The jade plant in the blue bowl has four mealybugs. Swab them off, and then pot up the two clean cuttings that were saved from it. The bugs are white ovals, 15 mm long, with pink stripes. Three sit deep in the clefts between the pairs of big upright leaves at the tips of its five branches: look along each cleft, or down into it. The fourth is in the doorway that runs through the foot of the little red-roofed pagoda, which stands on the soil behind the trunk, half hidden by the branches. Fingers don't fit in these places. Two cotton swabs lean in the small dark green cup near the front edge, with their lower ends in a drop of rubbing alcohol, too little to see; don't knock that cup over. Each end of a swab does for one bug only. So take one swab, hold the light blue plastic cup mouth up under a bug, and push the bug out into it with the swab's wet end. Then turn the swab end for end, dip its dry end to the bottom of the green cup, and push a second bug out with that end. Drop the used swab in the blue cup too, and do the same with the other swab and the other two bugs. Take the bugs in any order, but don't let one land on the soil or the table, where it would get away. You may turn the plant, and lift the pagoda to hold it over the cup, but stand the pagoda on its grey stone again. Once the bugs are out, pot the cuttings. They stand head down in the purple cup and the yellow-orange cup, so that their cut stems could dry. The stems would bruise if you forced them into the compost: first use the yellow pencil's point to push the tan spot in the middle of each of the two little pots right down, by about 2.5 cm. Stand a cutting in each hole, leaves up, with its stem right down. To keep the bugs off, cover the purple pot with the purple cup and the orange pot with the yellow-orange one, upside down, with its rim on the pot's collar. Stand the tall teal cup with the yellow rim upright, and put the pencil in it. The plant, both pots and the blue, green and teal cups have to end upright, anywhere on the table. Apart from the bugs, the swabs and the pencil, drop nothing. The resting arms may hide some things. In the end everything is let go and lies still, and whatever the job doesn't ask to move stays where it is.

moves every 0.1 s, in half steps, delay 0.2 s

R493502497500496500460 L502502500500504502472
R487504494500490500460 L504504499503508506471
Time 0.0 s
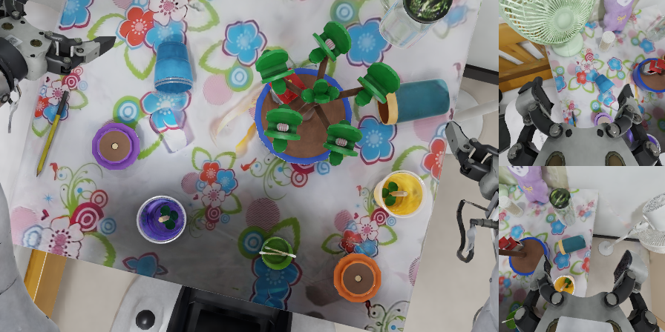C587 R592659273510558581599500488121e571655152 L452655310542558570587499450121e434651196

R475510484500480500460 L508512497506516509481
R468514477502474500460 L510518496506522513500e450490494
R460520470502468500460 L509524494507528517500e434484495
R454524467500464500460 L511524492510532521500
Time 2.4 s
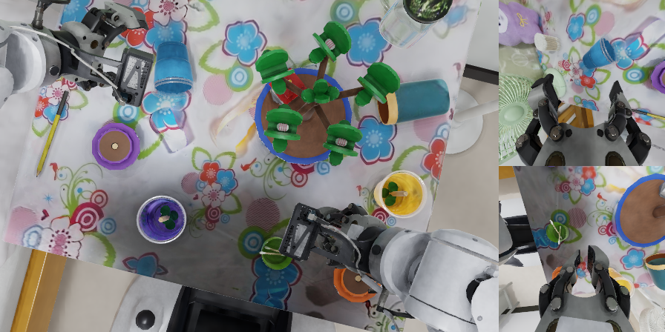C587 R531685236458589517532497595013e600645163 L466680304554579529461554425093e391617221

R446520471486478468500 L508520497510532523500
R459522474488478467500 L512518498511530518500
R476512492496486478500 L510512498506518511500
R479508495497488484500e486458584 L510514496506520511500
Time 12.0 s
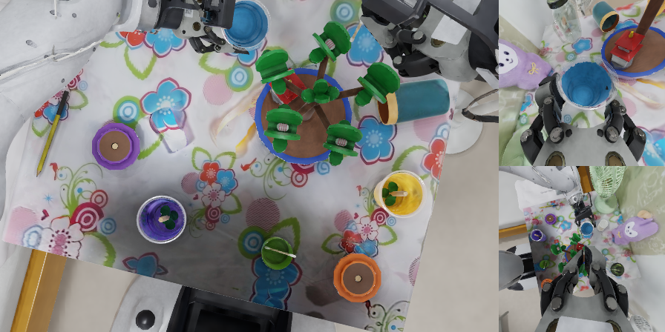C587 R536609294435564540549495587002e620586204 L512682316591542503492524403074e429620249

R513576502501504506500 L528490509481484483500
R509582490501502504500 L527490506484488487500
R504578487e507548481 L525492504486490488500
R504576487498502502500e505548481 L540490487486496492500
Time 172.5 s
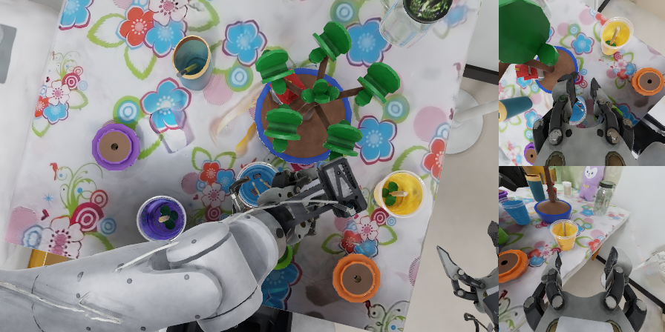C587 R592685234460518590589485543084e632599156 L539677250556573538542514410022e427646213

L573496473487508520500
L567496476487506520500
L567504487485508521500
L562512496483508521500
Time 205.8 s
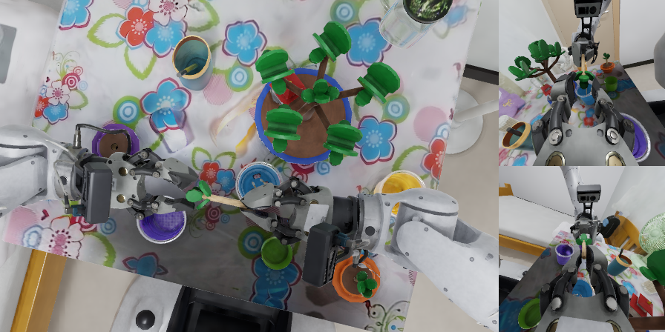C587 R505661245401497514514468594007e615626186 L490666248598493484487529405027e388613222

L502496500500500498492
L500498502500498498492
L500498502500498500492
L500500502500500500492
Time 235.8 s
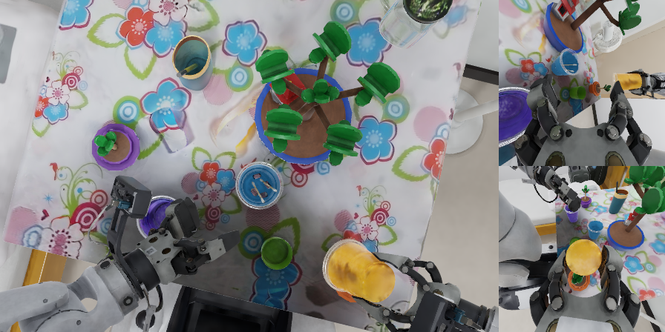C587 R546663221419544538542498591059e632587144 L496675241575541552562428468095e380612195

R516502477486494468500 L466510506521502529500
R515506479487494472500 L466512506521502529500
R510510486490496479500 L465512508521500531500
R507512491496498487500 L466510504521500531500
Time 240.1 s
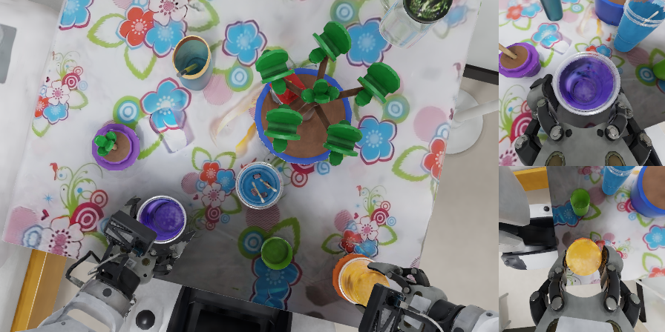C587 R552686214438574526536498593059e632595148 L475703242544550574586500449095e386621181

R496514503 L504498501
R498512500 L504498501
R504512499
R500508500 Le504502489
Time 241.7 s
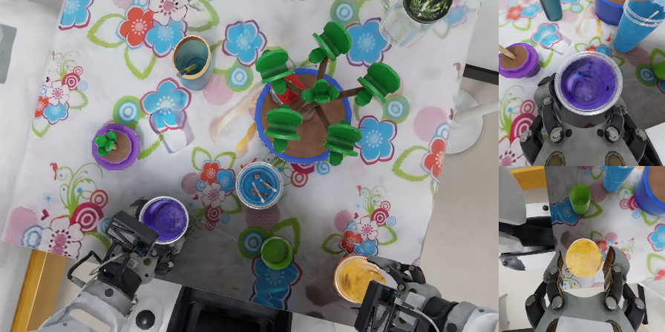C587 R551690214438574526536498593077e632597149 L476703242544550575586500449076e387621180

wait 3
R506492499 L500492502
R511486496 L500484502
R523470492 L502468502499500496500
R531458491 L502456500499498492500
R514446502503500506508 L500458502493498485500
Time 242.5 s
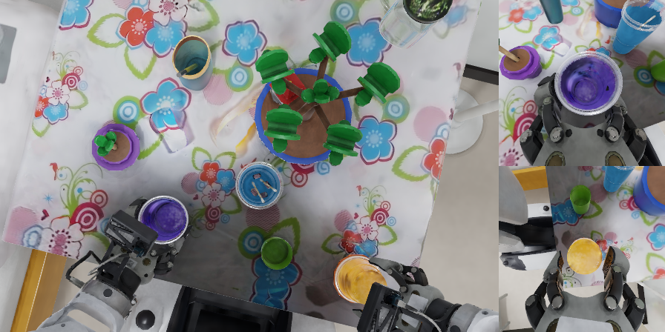C587 R552688214437574526536498593077e632595148 L476700242544550575586500449076e386620180

R496442513504500510508 L503464504490498477500
R469446523504500511505 L501474506490498475500
R454454530504500511500 L501484506488498476500
R445456534504500513500 L499488506488498478500
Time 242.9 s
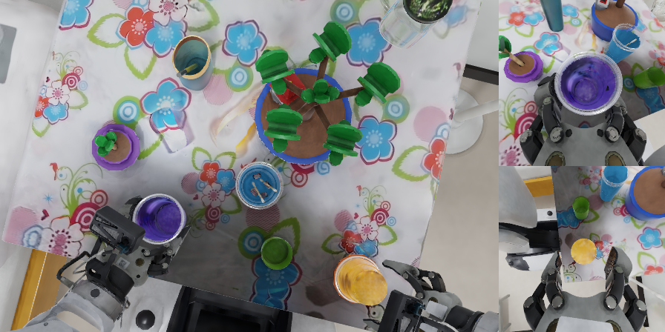C587 R552676215433570527536499593085e632589146 L476692242550548572586484451076e382614182

R443458536504500513500 L499488508490496479500e497490492
R441462536505500515500 L501488506490496477500e498492490
R437462535505500515500 L501490506490496477500
R459474523504498510500 L497496505494498487500
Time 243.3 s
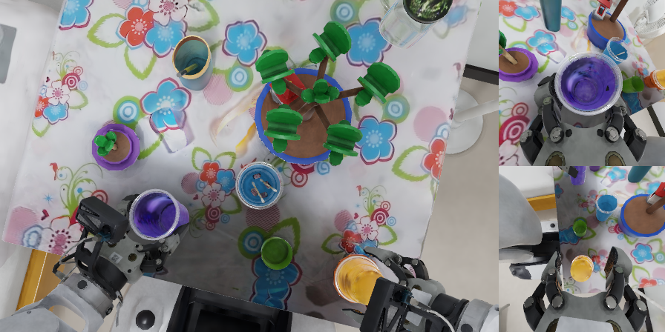C587 R541669221427562528537501593085e632594149 L477689243557545569582465454076e381612182

R458476525504498511500 L497496505494498487500
R448476531504500513500 L499492504491498481500
R437472537505500515500 L497492507490498479500
R458480525502498510500 L497496505494498487500
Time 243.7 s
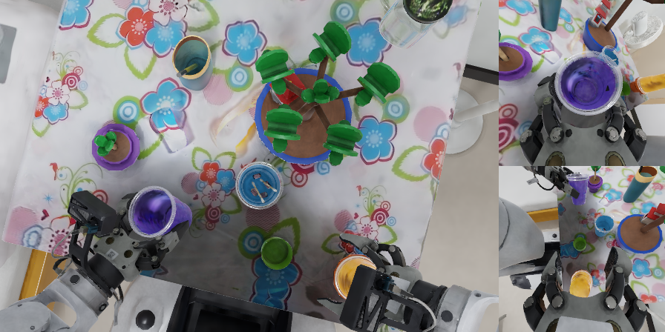C587 R531664226422556529536502593085e632602154 L477688244562541567577452458076e381611181

R458484527502498510500 L497496505494496487500
R447484535502500514500 L499492504490496479500
R436478539503500518500e472566537 L497492507490498477500
R456486526502500512500e479548522 L497498505494498487500
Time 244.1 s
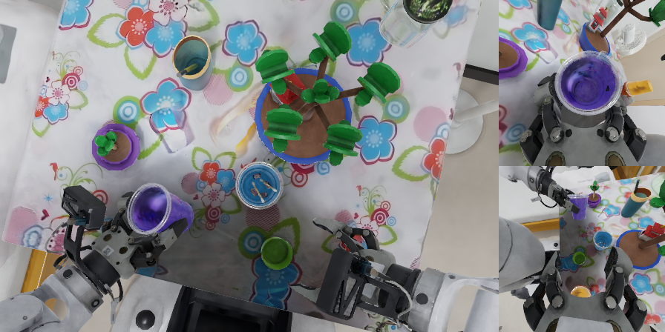C587 R521660232418548530536504593085e629610160 L478686245566537566571440462076e380610182

R453490524502500512500 L497496507494498487500
R445492532502498514500 L499490506491496481500
R433490538503498516500 L497492509490496479500
R456492526502498512500 L497496507494498487500
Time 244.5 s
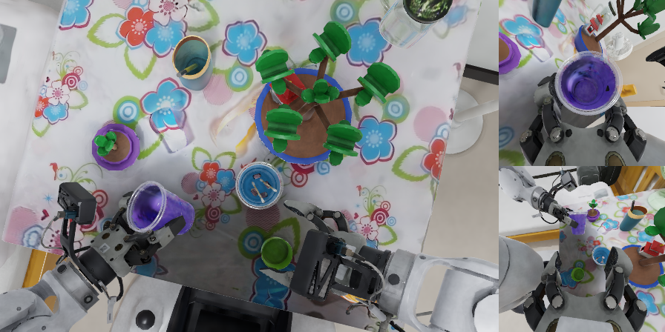C587 R511658237413540530535505594085e624620167 L478684245570532564563429467076e380610182

R455494524500498512500 L497496509493498485500
R447498531500498514500 L501490506490498479500
R433496538503498516500 L499492508490496479500
R457498523502498510500 L499496506494498487500e506508489
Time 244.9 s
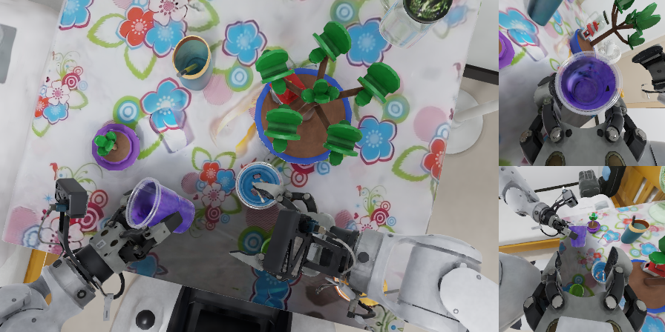C587 R501657243410532529533508594085e618628173 L478682246573527563553420473076e380611182

R461498521502498510500e465532518 L499494506491498481500
R454500526500498512500e455536522 L499488508485496470500
R461500521500500510500 L500488510484494466500
R480500512 L500488510484494466500
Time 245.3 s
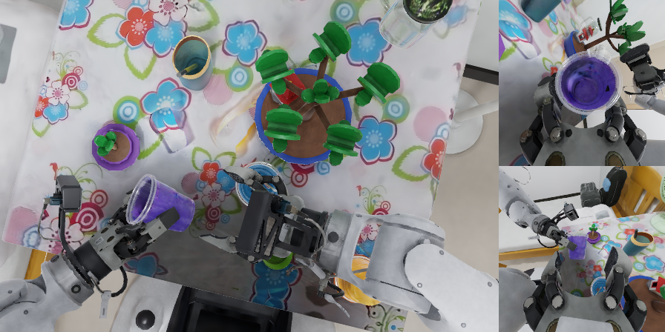C587 R492657248407525528531509595085e611634178 L478680247576519562539410480076e381612181

R495500505 L501488508482496465500
R499502504 L501488508484496464500
R503502504 L502488510484496466500
L501488508482496467500
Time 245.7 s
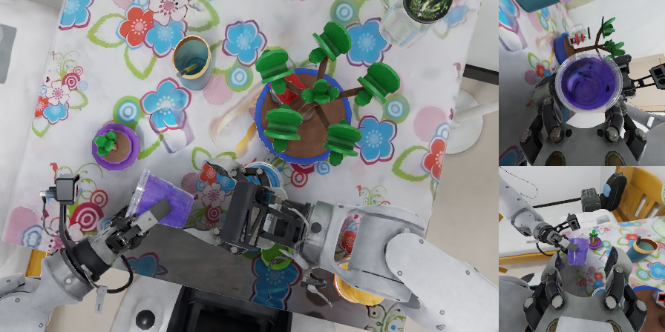C587 R489656249407523528531510595085e607637180 L478676249577506563515401492076e383615182

L502484510484496466500
L501486508484496466500
L501486508484496464500e517524491
L503488508482498465500e518524487
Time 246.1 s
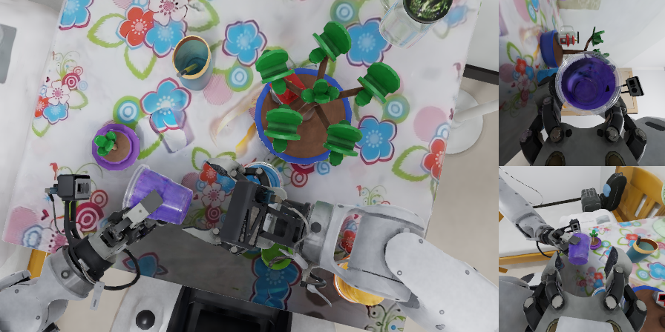C587 R489657249407523528531510595085e607637180 L478673251576495565489401504076e385619183

L500486510482496465500
L500486512484496466500
L503486508484496466500e520524488
L503486508484496464500e524526476
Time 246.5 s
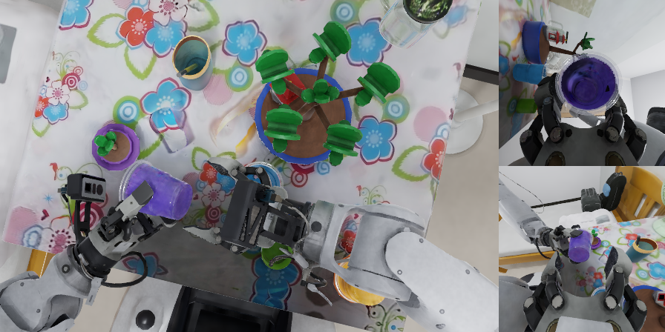C587 R489657250407523529531510594085e607637180 L478670252572485567467407515076e387622182

L500486510482494465500
L500488510482496467500
L503486508484496468500e530522464
L503490506487496470500e536524449
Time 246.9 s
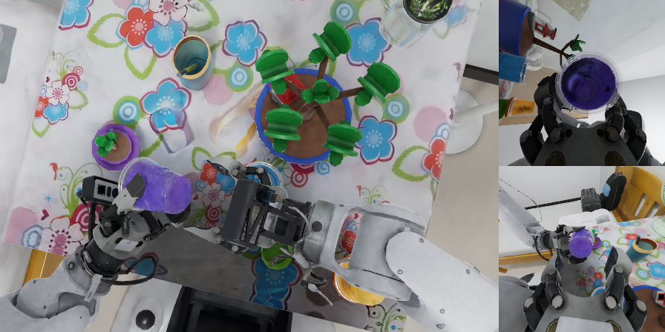C587 R489657250407523529531510594085e608637180 L479666254565475572442423526076e392627179

L495492507490494477500
L497494509488496480500
L499492508487496474500e532514460
L501492504493498483500e533512456
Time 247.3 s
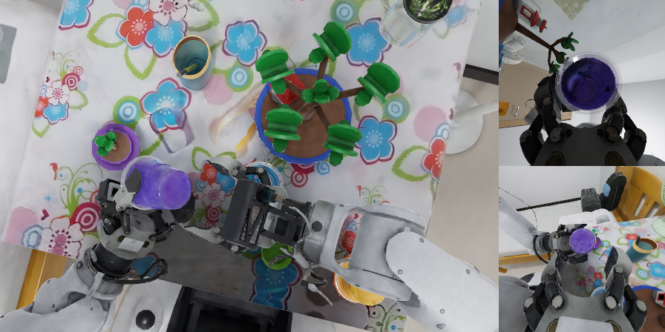C587 R489657250407523529531510594085e608637180 L479665255558470576428437531076e397630173

L494498503494496491500
L497498505494498491500
L500496502497498492500
Le510502488
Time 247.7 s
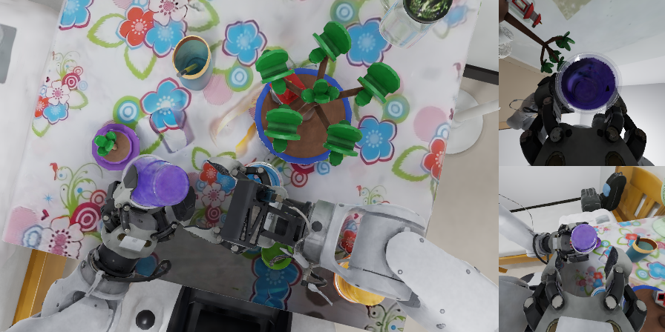C587 R489657250407523529531510594085e608637180 L479663256555468577423446532076e401632168

Le509502490
hold
hold
hold
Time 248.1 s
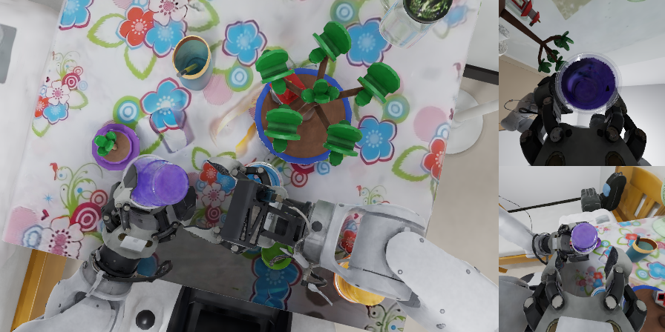C587 R489657250407523529531510594085e607637181 L479663256554468578421448532076e402632167

R492500501
R487500504498498502500
R475502508
R467504510
R463504508
R467504508498498500500
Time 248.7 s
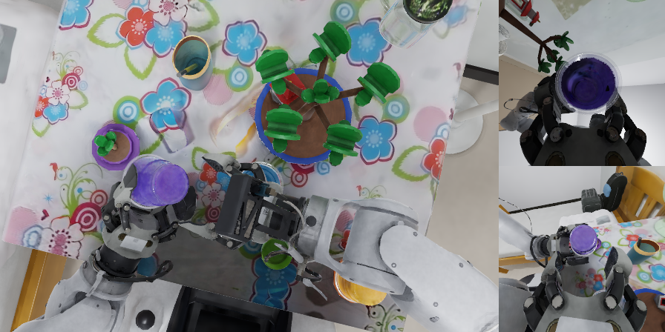C587 R486657251407522528531511595085e605638183 L479663256553468578421448532076e402632167

R471502507
R483500505
R484500503
R484504503
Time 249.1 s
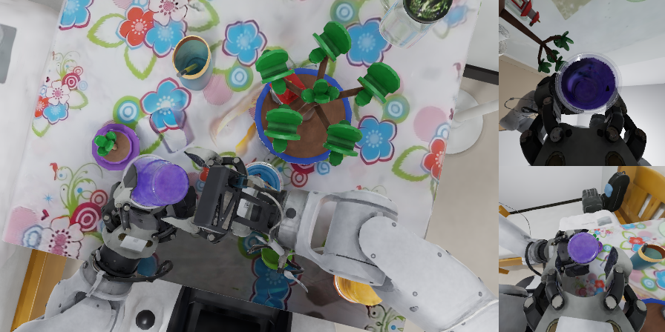C587 R481658253406522527530511595085e601640186 L479663256553468578421448532076e402632166

R482504503
R484504503
R484502503
R486502502
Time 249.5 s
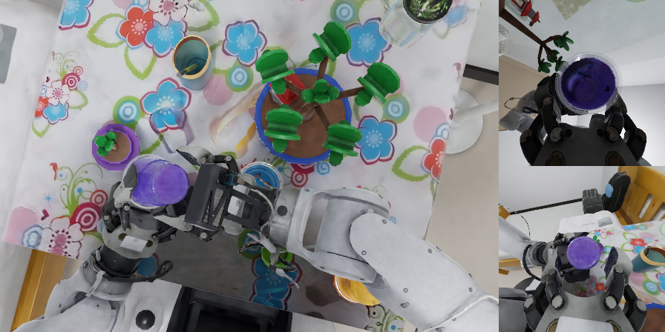C587 R479659254406522527530511595085e599641187 L479663256553468578421448532076e402632166

R490502500500500500494
R496502499500500500494
R496500499500500500488
R498500498500500500488
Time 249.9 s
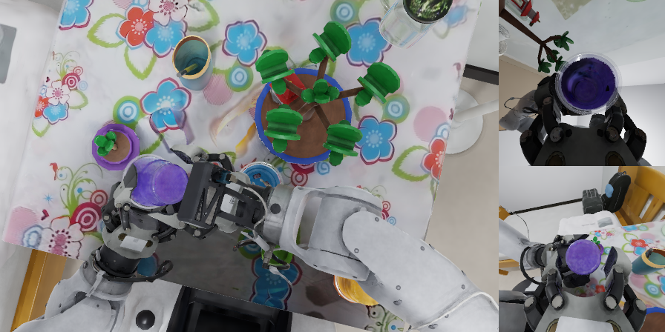C587 R477659254406522527530511595080e598641188 L479663256553468578421448532076e402632166

R498500498500500500488
R498500498500500500488
R498500498500500500488
R498500498500500500488
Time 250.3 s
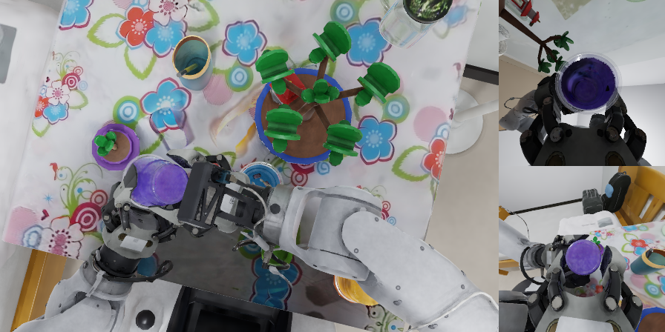C587 R477659254406522527530511595063e597641188 L479663256553468578421448532076e402632166

R498500500500500500488
R498500500500500500488
R498500498500500500494
R498500498500500500494
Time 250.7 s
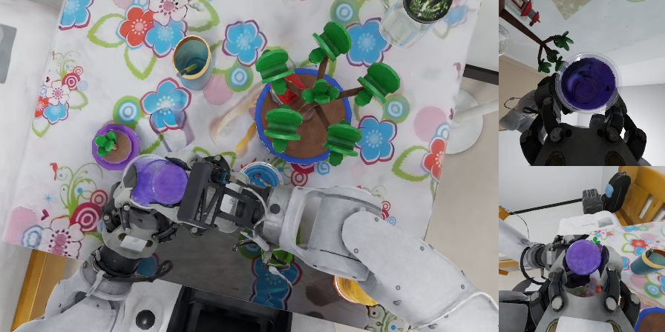C587 R477659254406522527530511595059e597642188 L479663256553468578421448532076e402632166

R498500500500500500494
R498500500500500500504
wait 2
L500500500500500500514
L500500500500500500514
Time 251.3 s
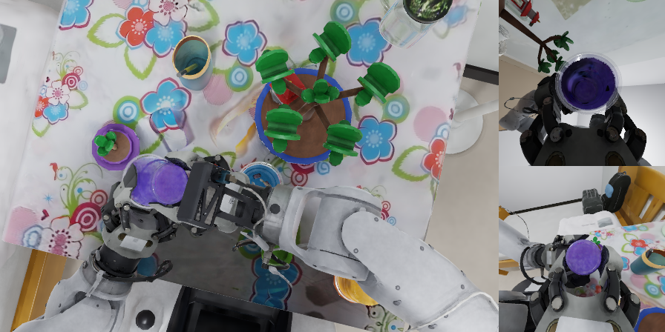C587 R477659254406522527530511595059e597642188 L479663256553468578421448532076e402632166

L500500500500500500510
hold
hold
hold
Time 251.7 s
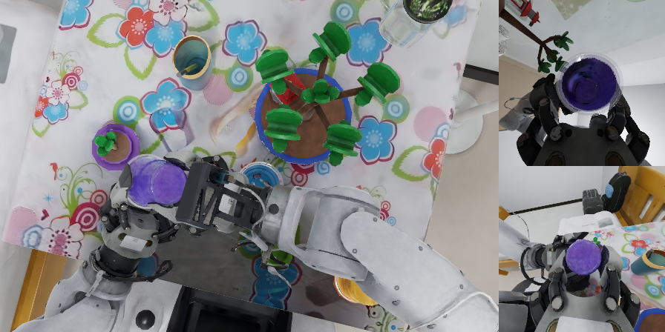C587 R477659254406522527530511595059e597642188 L479663256553468578421448532089e402632166

hold
L497504492
L492506487
L477516473
L467522463e504484465
L451524462495502505500e493470461
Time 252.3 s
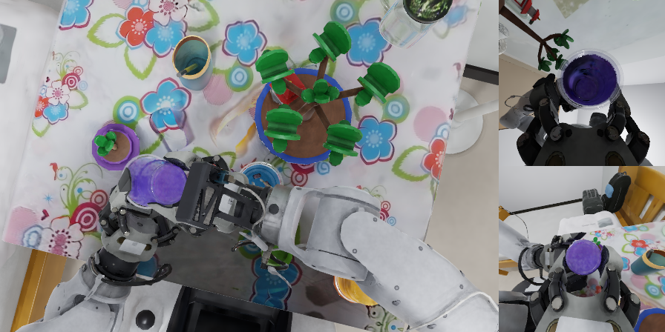C587 R477659254406522527530511595059e597642188 L478663253554466577421448532089e402631165

L437520464491504506500
L450512478493502505500
L450506492491504510500
L437500501488506512500
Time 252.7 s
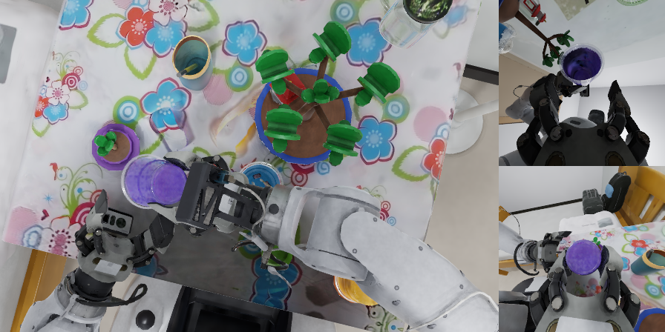C587 R477659254406522527530511595059e597642188 L468667246556471578423447536089e398625160

L441502502490504512500
L456502505492504512500e472460501
L457502511490506514500e470460505
R496502503500500498500 L466500512494504511500
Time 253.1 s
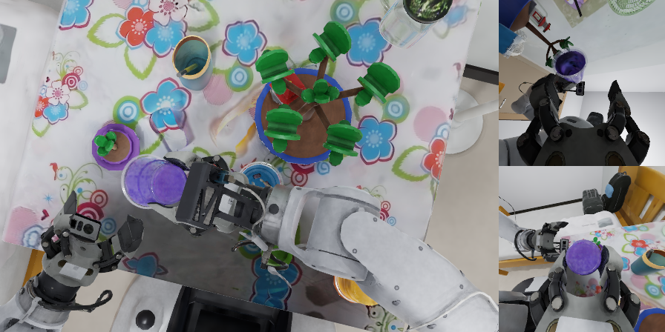C587 R477659254406522527530511595059e597642188 L458667246561481577428445543089e391617161

R492502503499500496500 L483500507497500505500
R476500514500502488500 L494500503
R461502521499502480500
R444496528498500474500
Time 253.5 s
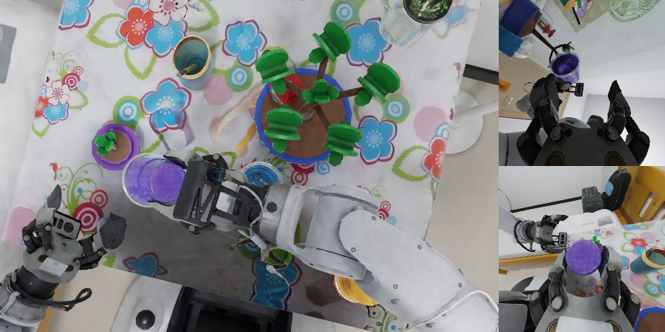C587 R476660255407526527531511594059e596641190 L454667248563486576432443545089e388613162

R435498533497500468500
R451490523499498482500
R449490521499498482500
R448506529497500472500
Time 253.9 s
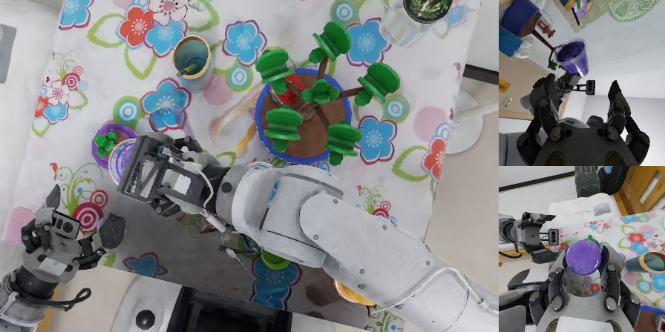C587 R466661261415544527534507594059e585640201 L454667248563486577432443545089e388613162

R451492523501500482500
R456492518499500484500
R465506518499500480500
R460500517499500484500e440482526
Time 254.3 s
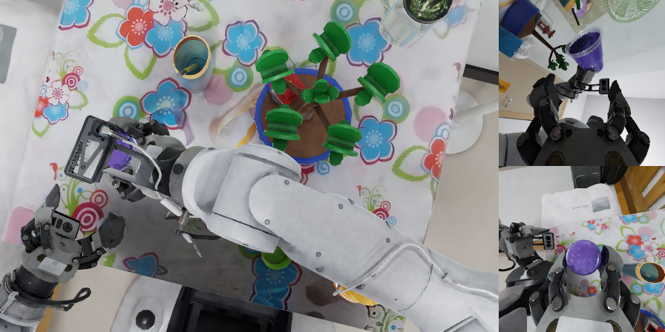C587 R459663266424559527536503593059e574636210 L454667248563486577432443545089e388613162

R468498514500500488500e452488518
R475502510499500492500
R481502509499500492500
R485506507499500492500
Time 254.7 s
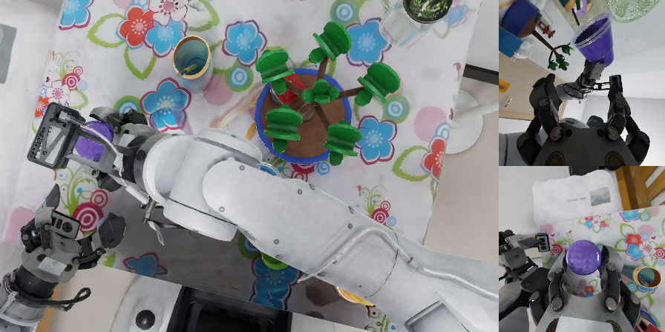C587 R453664269430566527536500593059e565633214 L454667248563486577432443545089e388613162

R483504505501500494500
R485506505
R490508504499500496500
R494510501
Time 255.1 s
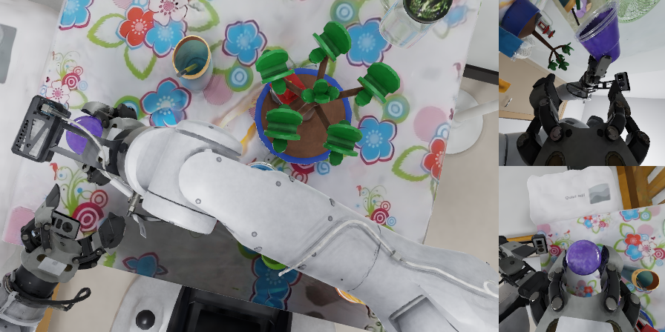C587 R450666270433569527536499593059e561631216 L454667248563486577432443545089e388613162

R494506499
R496502499
R496498499
R497498496
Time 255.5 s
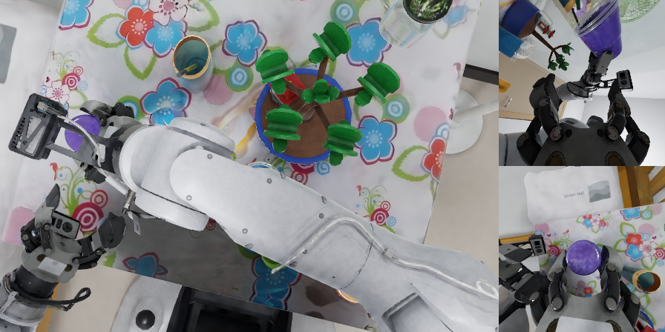C587 R450667271434571527537499593059e560631216 L454667248563486577432443545089e388613162

R497498496
R498498498
R498498498
R498498498
R497498496
R497498496
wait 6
R500506500
R500512502
R500528502
R503540504
R504552499
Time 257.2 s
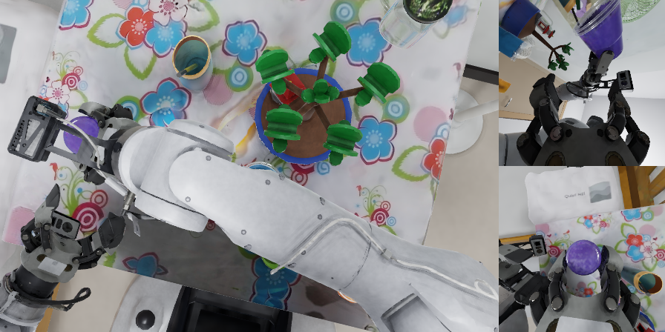C587 R449669271434570527536499593059e559632216 L454667248563486577432443545089e388613162

R504556499
R504542499
R504536501
R500532502
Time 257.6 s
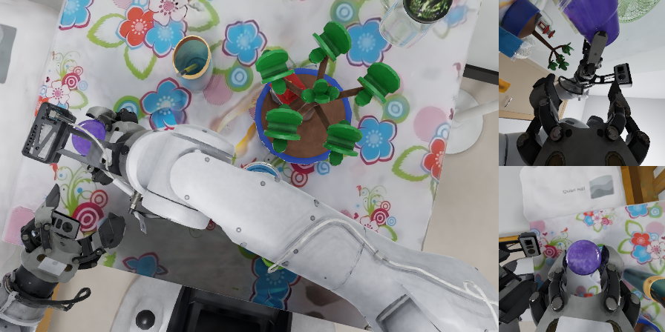C587 R450678271434570526536499593059e559633214 L454667248563486577432443545089e388613162

R502534500
R500528500
R500522500
R500518500
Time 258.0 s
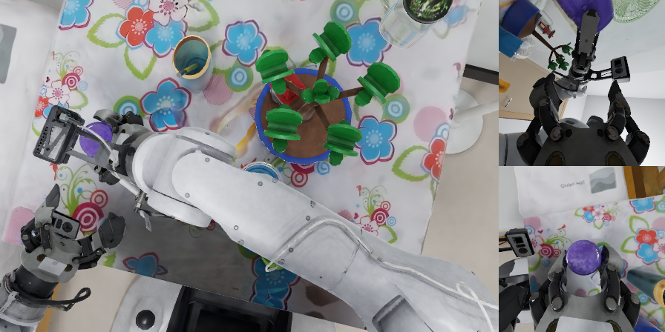C587 R450684271434570527536499593059e558634213 L454667248563486577432443545089e388613162

R500514500
R500514500
R500516500
R498510500
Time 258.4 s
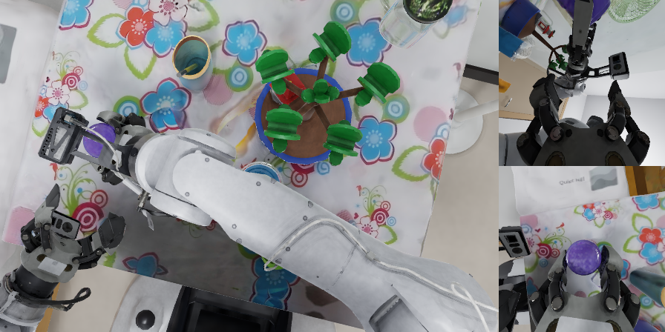C587 R450686271434570527536499593059e558635212 L454667248563486577432443545089e388613162

R500508500
R500508500
R500506502500500500520
R502504502500500500520
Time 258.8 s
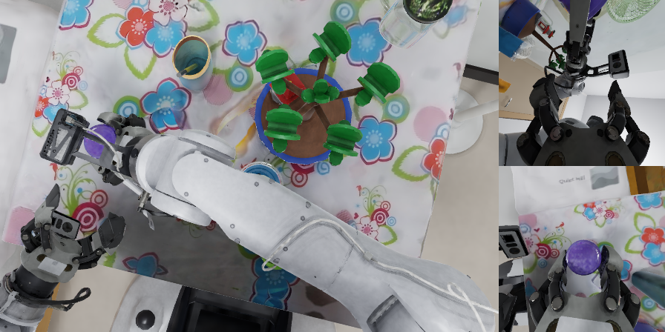C587 R450688271434570526536499593059e557635212 L454667248563486577432443545089e388613162

R500500502500500500514
hold
hold
hold
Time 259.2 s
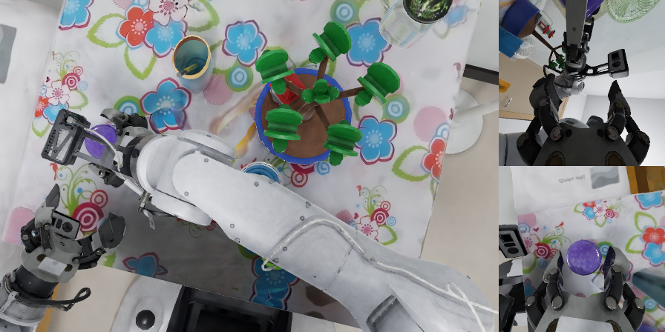C587 R450688271434570526536499593077e557635212 L454667248563486577432443545089e388613162

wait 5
R506496497
R510490496
R521480492
R529472491
R533468490
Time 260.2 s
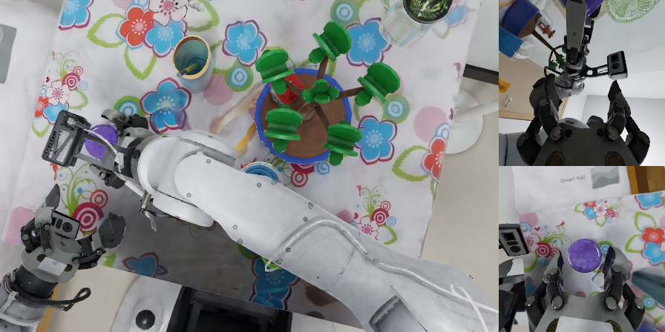C587 R451686270434570526536499593077e560636212 L454667248563486577432443545089e388613162

R533468492
R525476494
R520484497
R510494498
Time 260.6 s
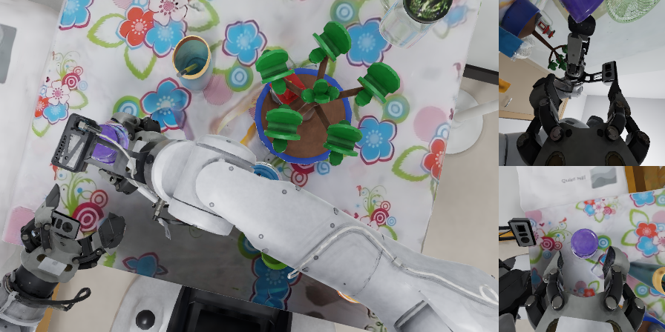C587 R457680268434570526536499593077e566636212 L454667248563486577432443545089e388613162

R506498501
hold
hold
hold
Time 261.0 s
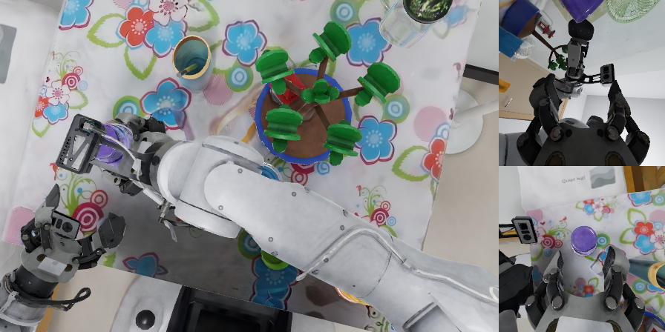C587 R458680268434570526536499593077e567636211 L454667248563486577432443545089e388613162

hold
hold
hold
hold
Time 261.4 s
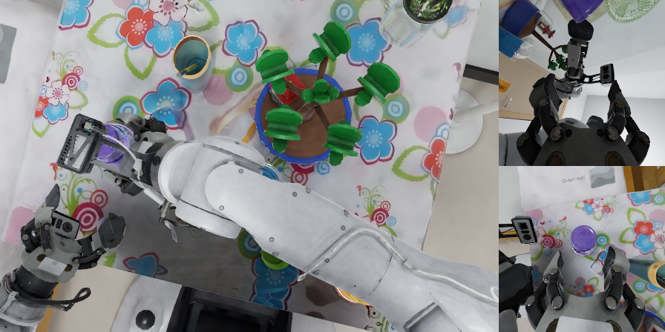C587 R458680268434570526536499593077e568636211 L454667248563486577432443545089e388613162

hold
hold
hold
hold
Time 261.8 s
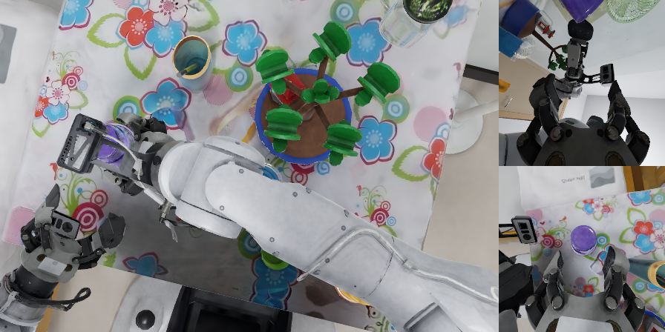C587 R458680268434570526536499593077e568636211 L454667248563486577432443545089e388613162

hold
